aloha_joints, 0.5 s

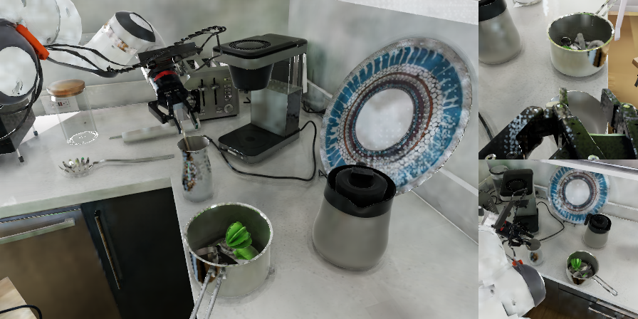R joints 13 30 11 -77 -49 66 -44, 579 9 207, -28 -81 -51, -92 38 -9, 40. Camera 131 -556 550, 63 56 -53, 65 -76 -2
[0.224, 0.523, 0.194, -1.346, -0.848, 1.151, -0.771, 0.45]

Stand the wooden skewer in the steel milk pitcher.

[0.279, 0.581, 0.188, -1.135, -0.893, 1.017, -0.874, 0.45]
